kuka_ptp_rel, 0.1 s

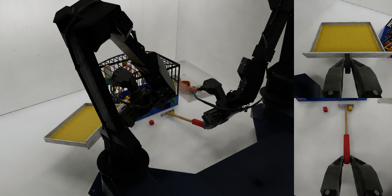R joints 93 5 63 121 -42 -36, 102 -89 75, 57 3 -82, 4 -100 0, 15. L joints -74 -18 67 49 69 -137, 169 222 169, 62 39 -68, 54 -84 0, 12. Camera -485 553 668, 72 -48 -50, -56 -83 0

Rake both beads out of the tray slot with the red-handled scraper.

R: PTP_REL {A1 -0.13, A2 -0.44, A3 -0.02, A4 0.35, A5 -0.18, A6 -0.45}
R: GRIP(0.0)
L: GRIP(0.0)
